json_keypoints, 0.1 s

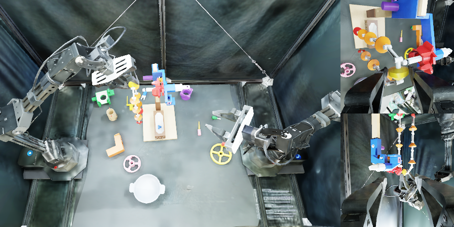R 28 -161 397, 49 76 -44, -85 53 -3, 42. L 154 106 421, 18 -48 -86, 10 -86 50, 30. Camera -251 -6 1043, 43 -2 -90, -2 -100 2
{"right": {"points": [-30.5, -251.4, 449.8, 54.1, -177.0, 398.0, 1.5, -144.4, 395.9]}, "left": {"points": [132.8, 163.7, 524.4, 156.9, 84.3, 434.1, 151.7, 127.4, 408.8]}}

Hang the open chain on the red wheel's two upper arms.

{"right": {"points": [-30.4, -251.4, 450.0, 54.5, -177.3, 398.2, 1.2, -144.3, 396.1]}, "left": {"points": [133.3, 157.3, 525.3, 157.6, 83.0, 432.2, 153.6, 116.5, 412.6]}}
